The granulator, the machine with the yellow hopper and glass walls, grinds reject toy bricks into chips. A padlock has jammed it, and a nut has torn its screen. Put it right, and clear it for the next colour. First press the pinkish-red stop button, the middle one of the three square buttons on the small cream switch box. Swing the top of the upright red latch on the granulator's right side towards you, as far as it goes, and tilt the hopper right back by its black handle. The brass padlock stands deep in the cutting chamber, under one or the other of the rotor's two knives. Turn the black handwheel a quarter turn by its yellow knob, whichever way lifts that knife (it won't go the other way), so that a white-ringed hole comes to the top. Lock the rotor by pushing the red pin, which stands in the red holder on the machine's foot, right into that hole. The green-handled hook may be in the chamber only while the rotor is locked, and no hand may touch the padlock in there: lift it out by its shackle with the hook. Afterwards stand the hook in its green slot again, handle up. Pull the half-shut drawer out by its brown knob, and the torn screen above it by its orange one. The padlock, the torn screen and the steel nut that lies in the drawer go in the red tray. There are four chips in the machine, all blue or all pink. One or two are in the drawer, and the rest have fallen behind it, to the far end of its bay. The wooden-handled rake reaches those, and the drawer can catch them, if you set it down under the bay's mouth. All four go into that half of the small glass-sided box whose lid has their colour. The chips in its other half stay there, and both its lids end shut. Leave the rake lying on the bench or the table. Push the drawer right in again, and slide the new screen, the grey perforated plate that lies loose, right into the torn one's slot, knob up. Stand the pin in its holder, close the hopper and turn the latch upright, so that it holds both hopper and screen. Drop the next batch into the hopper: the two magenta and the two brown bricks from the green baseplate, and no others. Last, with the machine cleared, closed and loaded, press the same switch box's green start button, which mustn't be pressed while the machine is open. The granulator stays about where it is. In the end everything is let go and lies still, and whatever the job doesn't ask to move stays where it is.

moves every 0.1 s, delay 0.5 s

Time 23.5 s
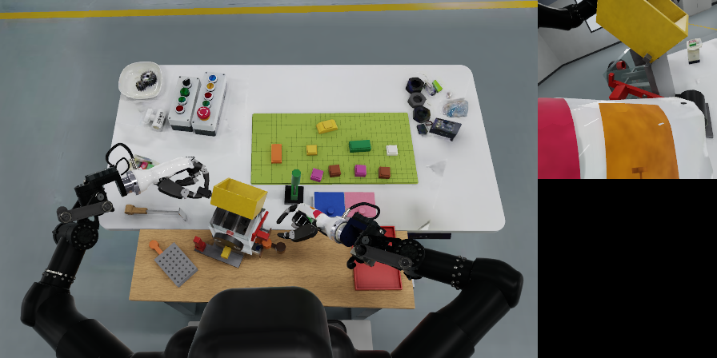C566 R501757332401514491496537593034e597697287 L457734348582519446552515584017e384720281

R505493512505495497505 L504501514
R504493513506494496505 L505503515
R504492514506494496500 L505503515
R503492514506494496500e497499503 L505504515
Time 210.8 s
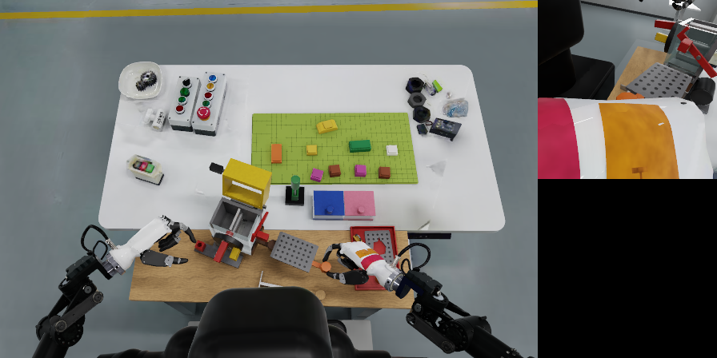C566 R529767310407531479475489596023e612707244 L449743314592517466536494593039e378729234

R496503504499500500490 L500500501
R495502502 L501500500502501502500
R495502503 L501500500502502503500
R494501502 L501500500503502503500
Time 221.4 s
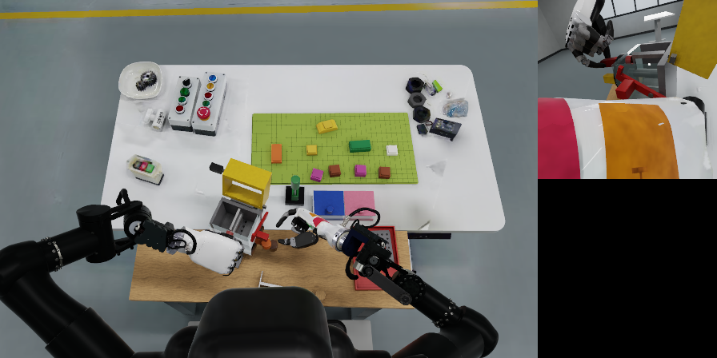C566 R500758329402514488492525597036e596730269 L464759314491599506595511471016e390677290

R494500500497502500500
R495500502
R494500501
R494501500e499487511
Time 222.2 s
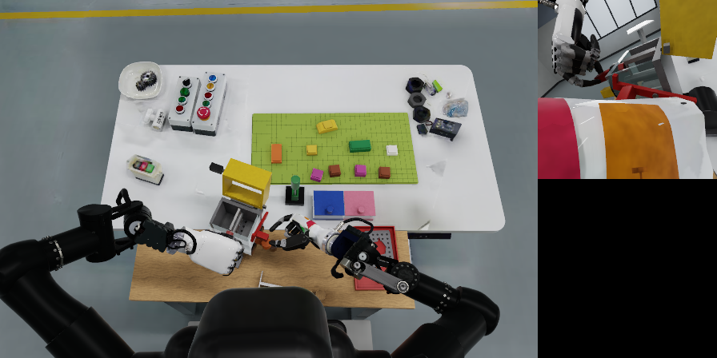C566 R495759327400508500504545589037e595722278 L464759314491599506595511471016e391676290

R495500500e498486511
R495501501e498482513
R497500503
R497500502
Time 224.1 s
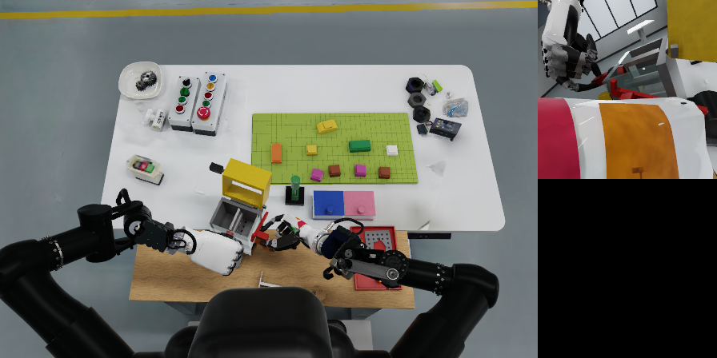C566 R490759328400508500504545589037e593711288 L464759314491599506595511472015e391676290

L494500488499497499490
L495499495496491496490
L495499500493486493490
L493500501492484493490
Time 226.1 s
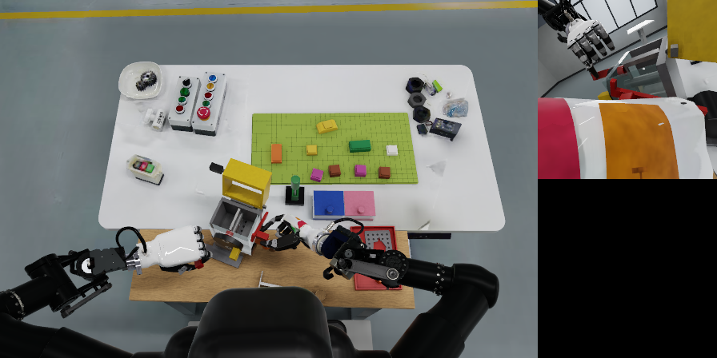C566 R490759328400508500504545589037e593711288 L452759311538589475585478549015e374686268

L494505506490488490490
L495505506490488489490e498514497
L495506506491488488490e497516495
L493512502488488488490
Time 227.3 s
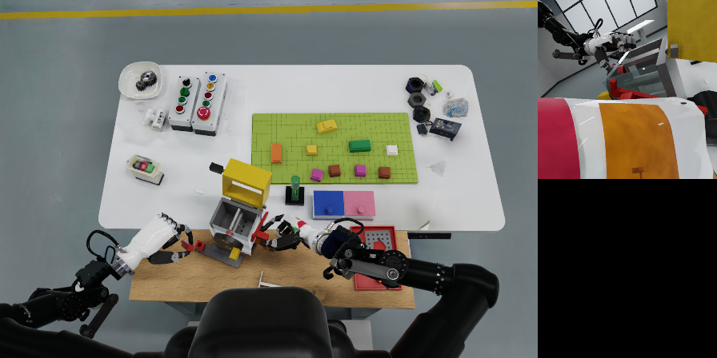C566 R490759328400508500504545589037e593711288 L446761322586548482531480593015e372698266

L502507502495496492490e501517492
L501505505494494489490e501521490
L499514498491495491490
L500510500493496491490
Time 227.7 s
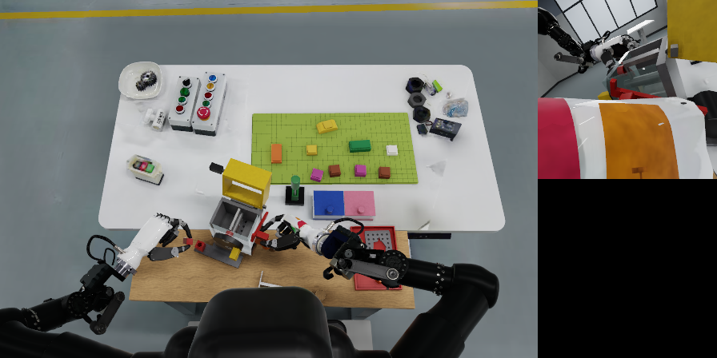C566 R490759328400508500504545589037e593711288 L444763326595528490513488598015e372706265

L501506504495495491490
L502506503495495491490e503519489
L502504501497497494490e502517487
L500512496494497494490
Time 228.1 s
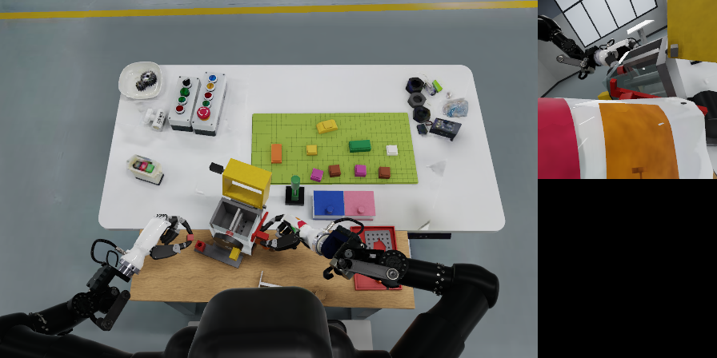C566 R490759328400508500504545589037e593711288 L445765328599515496505495600015e373712264

L500508500495497493490
L502504502496497493490
L502503502497497493490e504515488
L501502501498497495490e504515486
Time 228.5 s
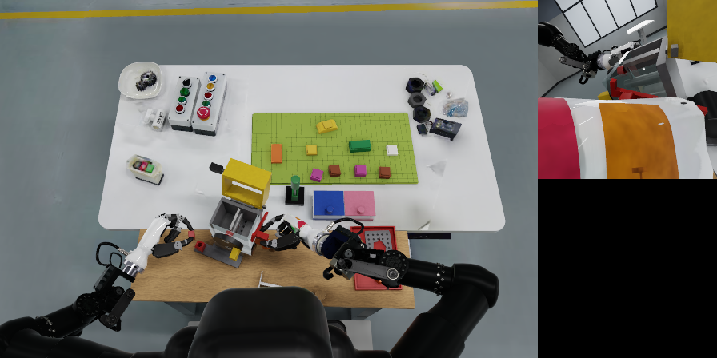C566 R490759328400508500504545589037e593711288 L445766331600503502498501600015e374718262

L500511495496498497490
L500508498498499498490
L500504501
L500503500499499498490e504511489
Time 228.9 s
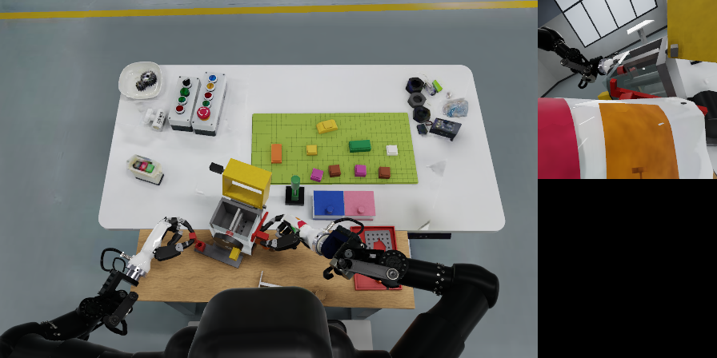C566 R490759328400508500504545589037e593711288 L445768332600494506495507600015e375722260

L500503500e505512486
L500511496497499498490
L500508498
L500504500499499498490
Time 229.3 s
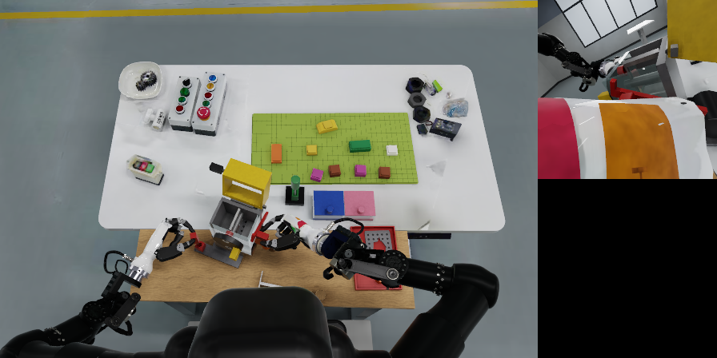C566 R490759328400508500504545589037e593711288 L446771331599490508493511599015e376726257

L500503500e505509491
L500502500e505509490
L500506497
L499503498
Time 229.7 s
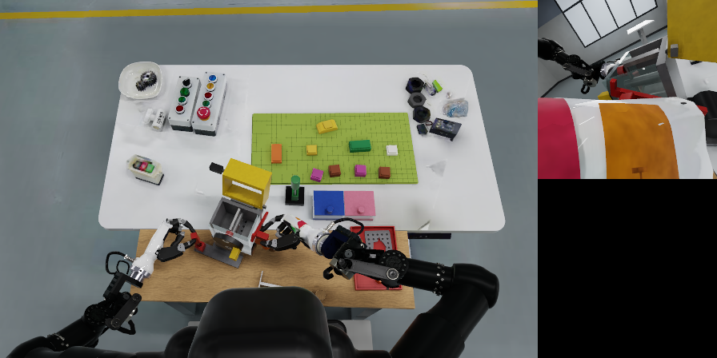C566 R490759328400508500504545589037e593711288 L446772332599489509492512599015e378730253

hold
hold
hold
hold
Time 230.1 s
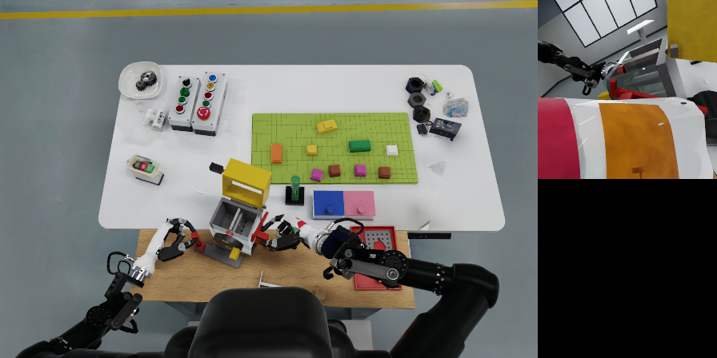C566 R490759328400508500504545589037e593711288 L446773332599487510492513599015e379732252

hold
L500503500
L500507501501500500490
L501508501501501499490
L502506500
L502504500e507510493
L501504500e507511491
L501510498
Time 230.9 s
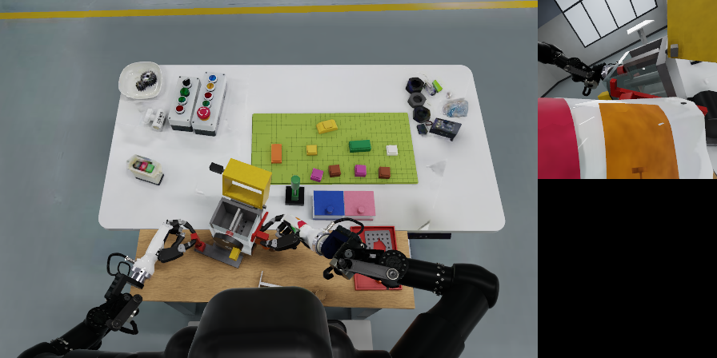C566 R490759328400508500504545589037e593711288 L445774332599487510492513599015e380733251

L501508499
L501504500
L501504500
L501504500e506508494
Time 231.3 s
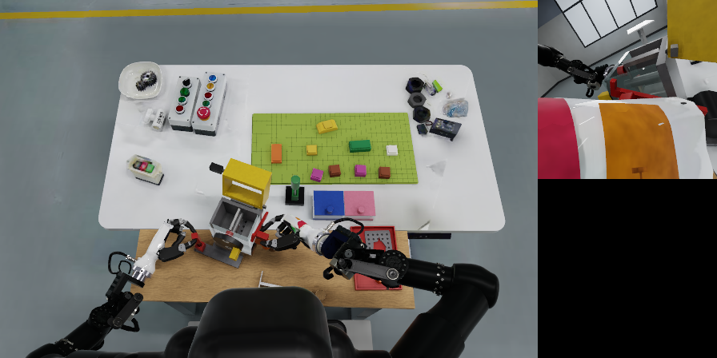C566 R490759328400508500504545589037e593711288 L446775332599487509493511599015e381736250

L501504500e507509493
L501506498
L501506499
L501505499
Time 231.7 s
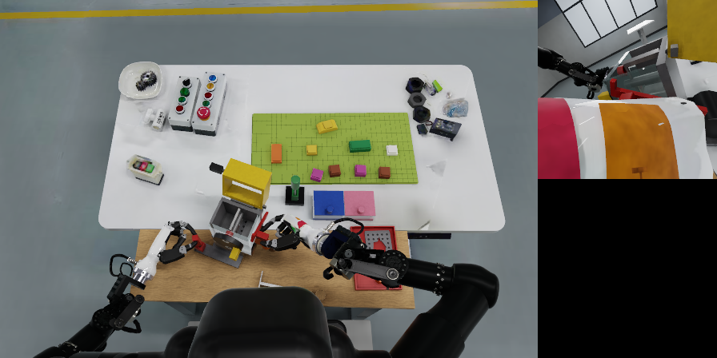C566 R490759328400508500504545589037e593711288 L445778332599486509492512599015e383738249

L501505500
L502505500e507508495
L502505500e508508494
L501505498
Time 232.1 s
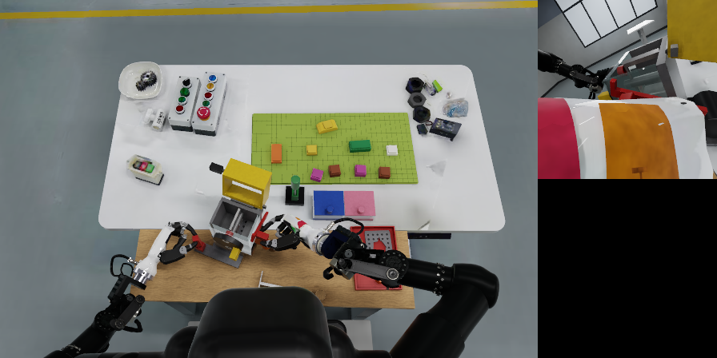C566 R490759328400508500504545589037e593711288 L445780332599486509492512599015e385740247

L501503499
hold
hold
hold
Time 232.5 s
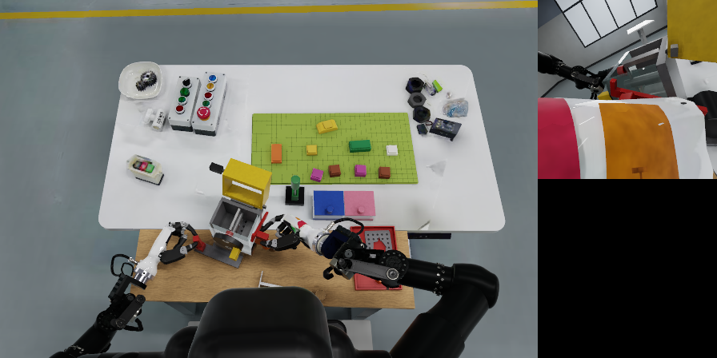C566 R490759328400508500504545589037e593711288 L446781332599487509493511599015e386742247

L501500499500500500525
L501500499500500500525
L501500499500500500516
L500500500500500500505
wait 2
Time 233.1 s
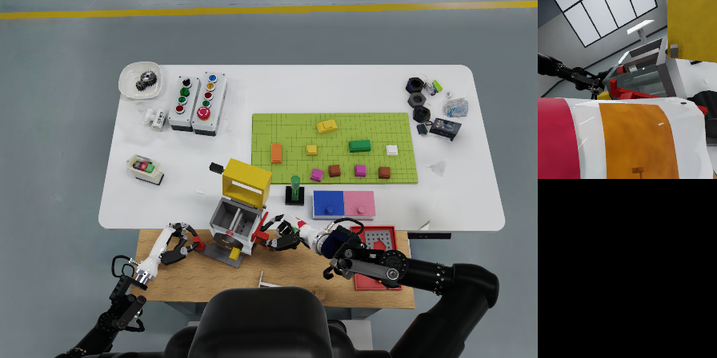C566 R490759328400508500504545589037e593711288 L445782332599486509492512599016e387743246

hold
L500494501
L500488502
L499485503501501501500
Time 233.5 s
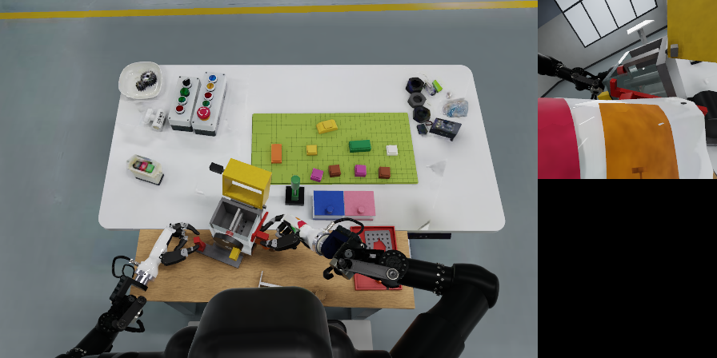C566 R490759328400508500504545589037e593711288 L446782332599486509492512599031e387743246

L498485503
L498485503
L499487507500502502500e498497500
L500491511500504503500e499499504
L501492512500505502500
L501491514500505502500
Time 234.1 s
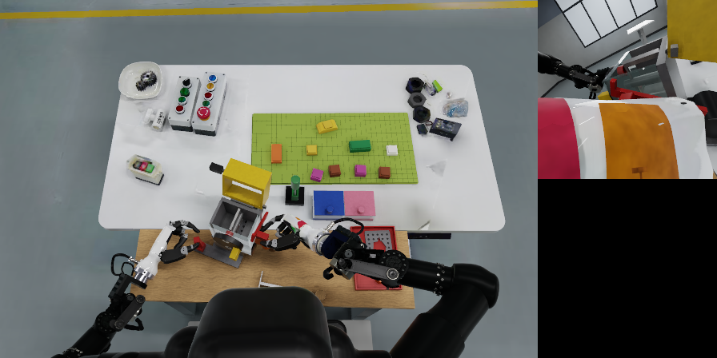C566 R490759328400508500504545589037e593711288 L446778332599487508493512599031e386741246

L500490515501505503500
L500490515501505503500
L500492514501504503500
L501492514501505503505
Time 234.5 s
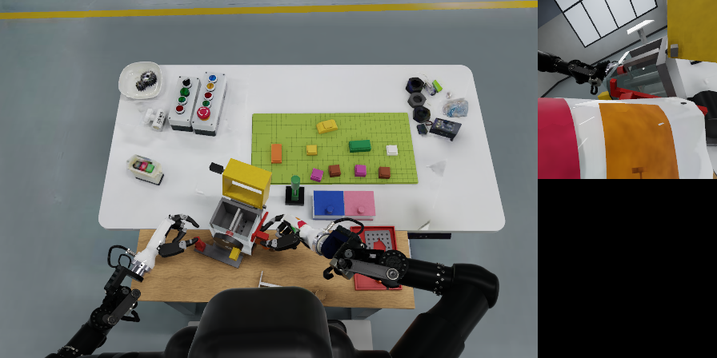C566 R490759328400508500504545589037e593711288 L447774335599489504497512599031e384740247

L504492514500506502505
L504490515501506502505
L505490514501506502500
L506490514501506502500
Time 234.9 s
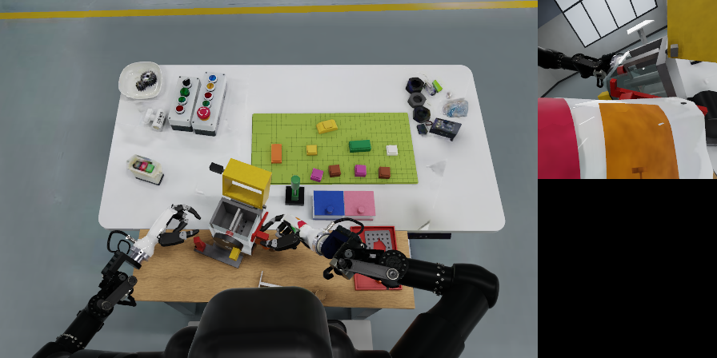C566 R490759328400508500504545589037e593711288 L447770340600492497504512599031e384738252

L506490514501506502500e506502516
L505490514501505502500e506501515
L506490514500504502500
L506490513500504502500
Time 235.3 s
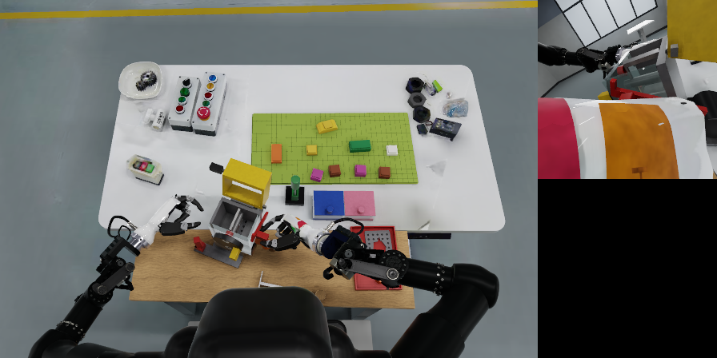C566 R490759328400508500504545589037e593711288 L449768344599495489512513599033e384737258

L505488513500505502500
L505489513500505503500
L505488514500504503500
L506489514500504502500
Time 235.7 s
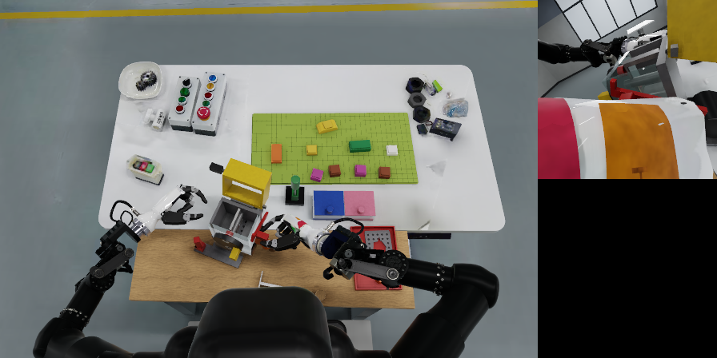C566 R490759328400508500504545589037e593711288 L451765349598497481519513597033e386737265

L504492510500503501500
L504489509501503502500
L505487508501504503500
L506485509501504503500
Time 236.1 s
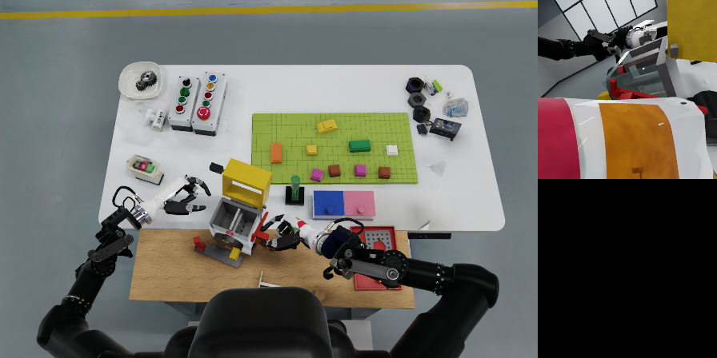C566 R490759328400508500504545589037e593711288 L454762353597501474525515596034e387735271

L505486509501504503500
L505486509501504503500
L505485509501504503500
L506485509501504504500
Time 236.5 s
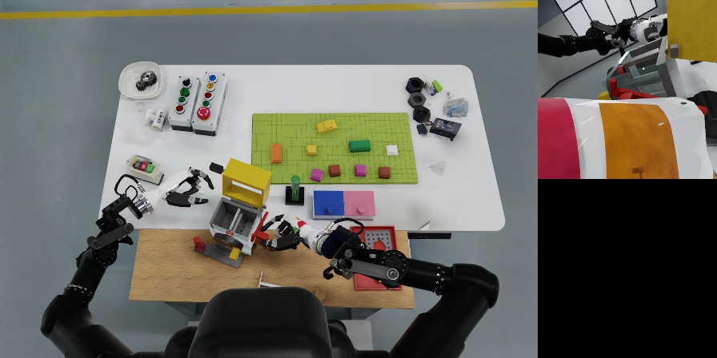C566 R490759328400508500504545589037e593711288 L455759356595503470530516594034e389734276

L504488508501503503500
L504487506502503502500
L504486504502504502500
L505483504502504502500
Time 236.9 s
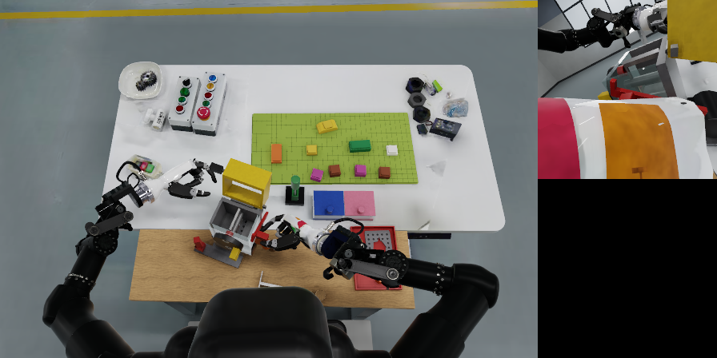C566 R490759328400508500504545589037e593711288 L458754359593507464534517592034e390731281

L504482505501504502500
L504483505501504502500
L504483505502504502500
L504486504502503501500
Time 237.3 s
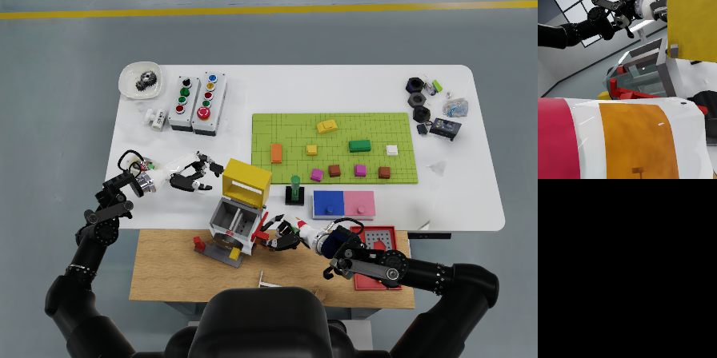C566 R490759328400508500504545589037e593711288 L459750361591512459538518591034e391727285

L503486503
L502485502
L502483502
L501483503
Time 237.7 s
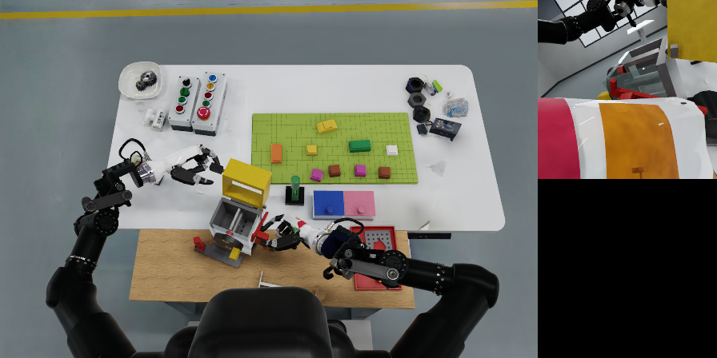C566 R490759328400508500504545589037e593711288 L461744362588515454543518588034e393724289

L501488502
L500494501
L499497501
L499498501e498495501
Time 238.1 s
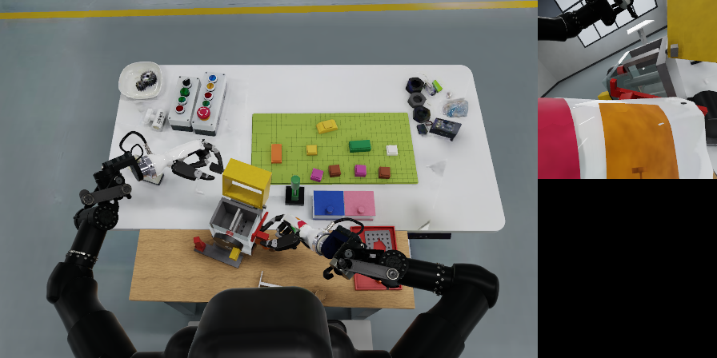C566 R490759328400508500504545589038e593711288 L462739363587515453545518588034e393722291

L499498501
L498497502
L499498501
hold
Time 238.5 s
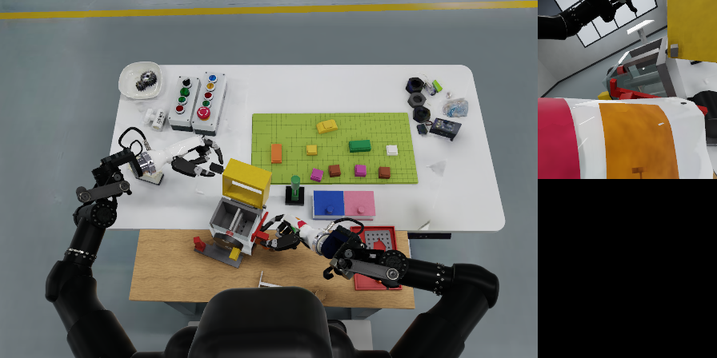C566 R490759328400508500504545589038e593711288 L463736364587516453545518588034e393721292

hold
L500500499
hold
R500500500500500500467 L500500499500500501471
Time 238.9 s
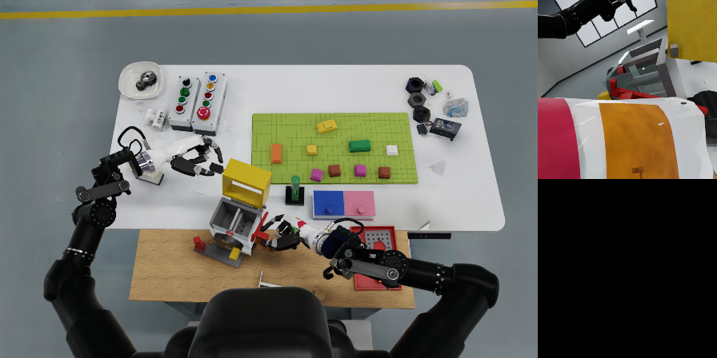C566 R490759328400508500504545589038e593711288 L463735364587516453544517588034e393720292

R500500500500500500467e499495503 L500501499500500501471
R500500500500500500487e499495503 L500500499500500500488
R500500501500500500491 L500500499500501500494
R500500501500500500491 L500500500500500500494
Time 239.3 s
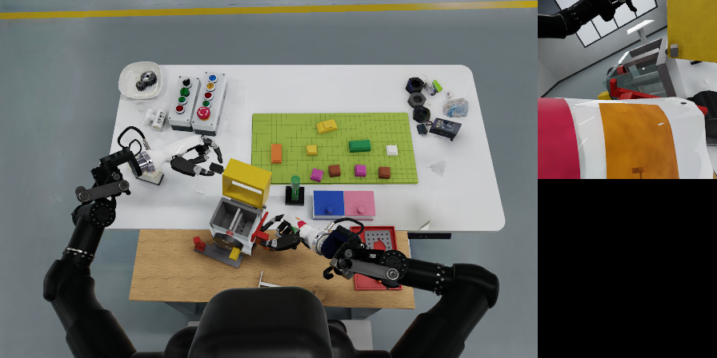C566 R490759328400508500504545589038e593711288 L463735364587516453544517588034e393720292

R500500501500500500491 L500500500500500500494
L498499495
L496497489
L495496486
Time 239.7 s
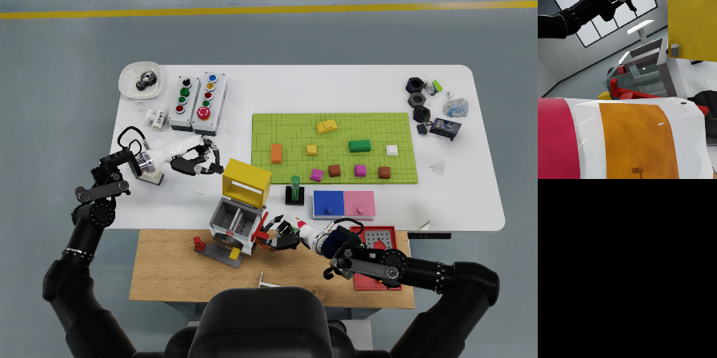C566 R490759327400508500504545589020e593710289 L462735364587516453544517588017e392719291

L495496485
Re499491504 L496498490
Re499490505 L496500490e491494493
L496500488e489493490
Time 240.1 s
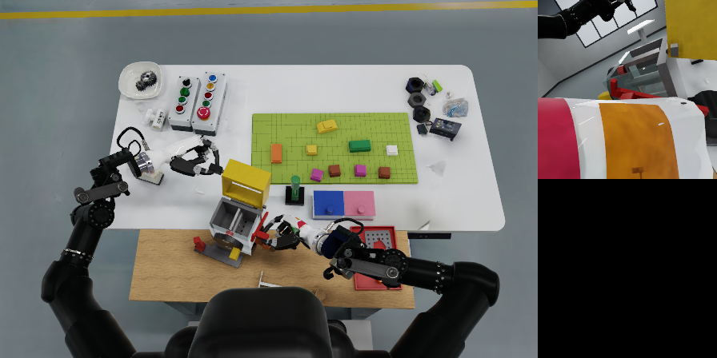C566 R490759327400508500504545589020e593710289 L462735363587516453544517588017e391719291

L494501485
L494501485
L495502487
L495504487
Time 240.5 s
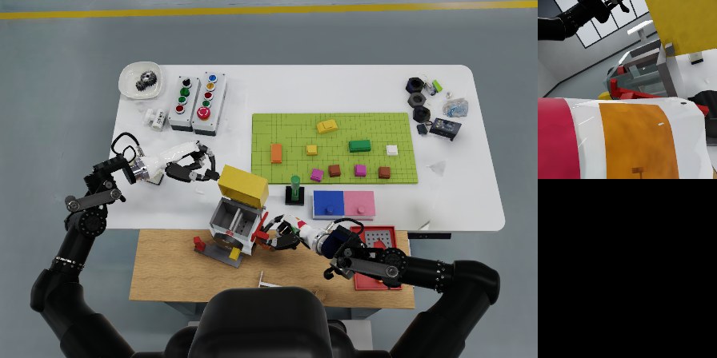C566 R490759327400508500504545589020e592709289 L460733358587516453544517588017e387719286

L495505486
Re499493503 L495506486
Re498492504 L495507486
L496507488
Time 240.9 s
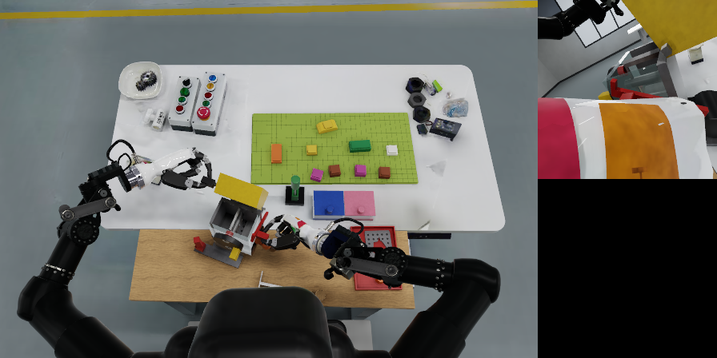C566 R490759327400508500504545589020e592708290 L458733353587516453544517588017e383717282

L496508488
L496510488
L496511488
L496511489
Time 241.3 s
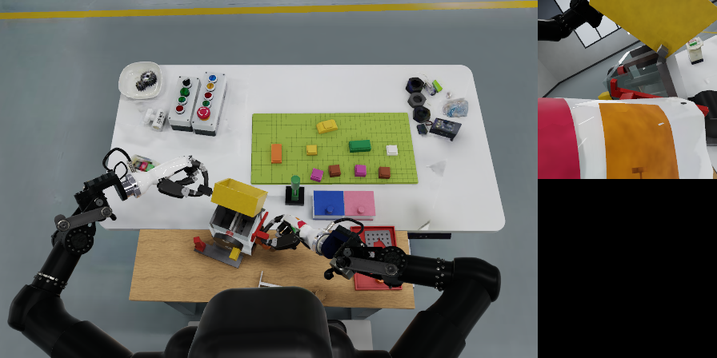C566 R490759327400508500504545589020e592707290 L456734348587516453544517588017e380717278

L497511490
L498508493
L498508495
L499508495
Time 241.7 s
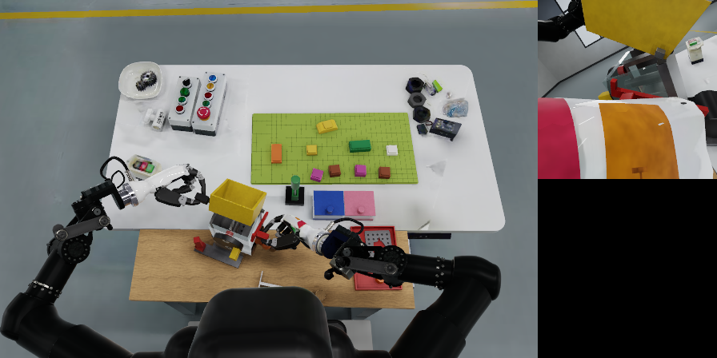C566 R490759327400508500504545589020e592706291 L455737344587516453544516588017e378716274

L499509495
L499509496
L499509496
L499509496
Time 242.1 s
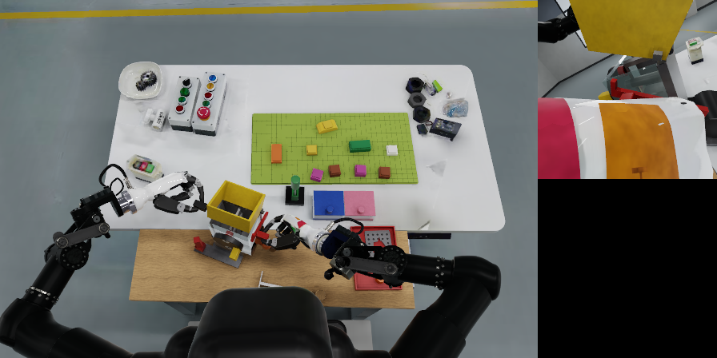C566 R490759327400508500504545589020e592706291 L454740341587516453544517588017e377717271

L499508497
Re499495503 L499507497
Re499494503 L500506498
L500506498
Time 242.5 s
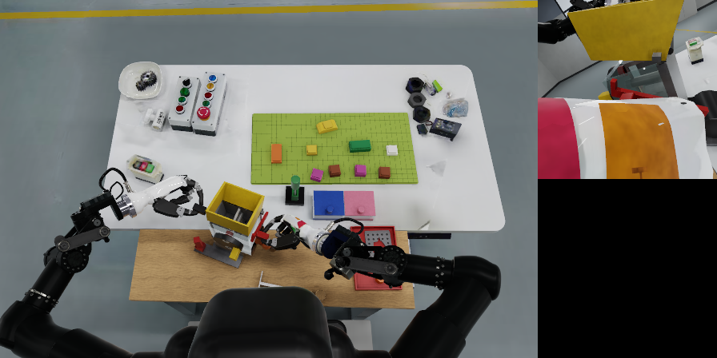C566 R490759327400508500504545589020e592706291 L453742340587516453545516588017e377717270

L500504498
L500505498
L500505499
L500505499
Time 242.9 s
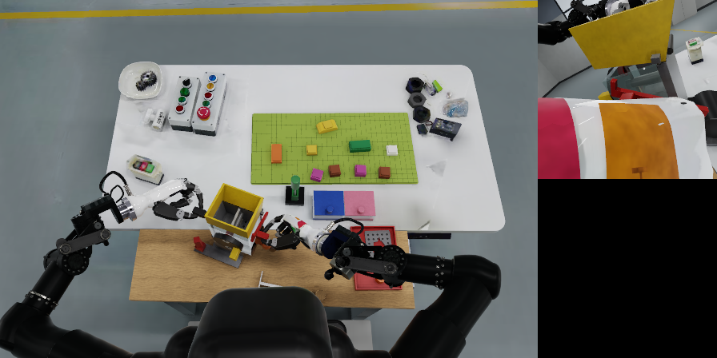C566 R490759327400508500504545589020e592705291 L452744338587516453545517588017e376717269

L500505499
L500505499
L500505499
L500505499
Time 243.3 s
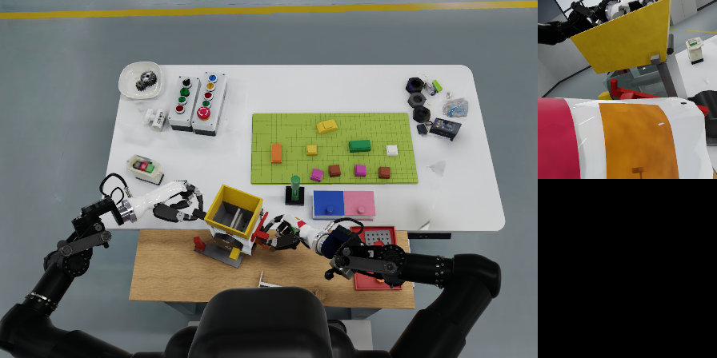C566 R490759327400508500504545589020e592704292 L452746338587516453544517588017e376718269

L500504499
L500502499
hold
hold
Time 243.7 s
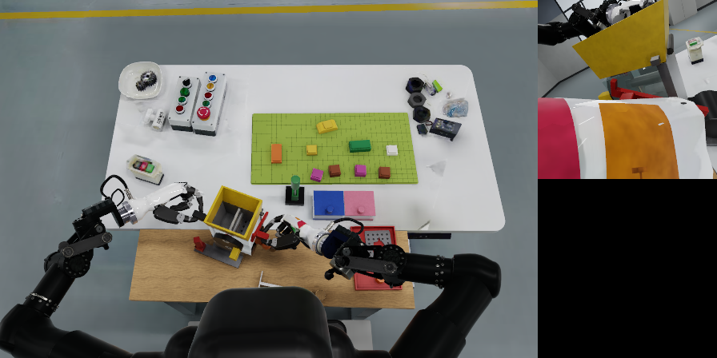C566 R490759327400508500504545589020e592704292 L452747337587516453545517588017e376718268

hold
hold
hold
hold
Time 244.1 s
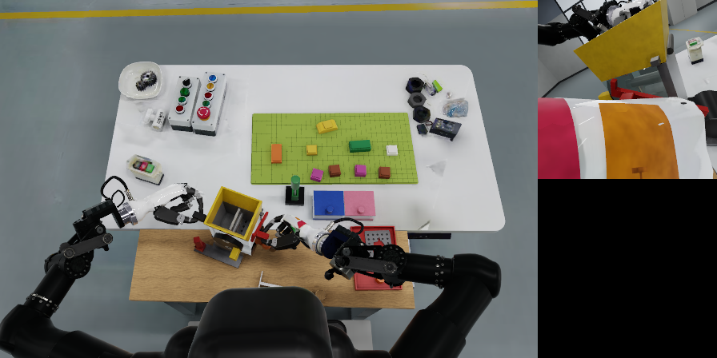C566 R490759327400508500504545589020e592704292 L452748337587516453545517588017e376718268

hold
L500501500499500500527
L500501500500500500527
L500501500500500501517
L500499501500500500505
hold
L500498501
hold
R501497503 L495498503
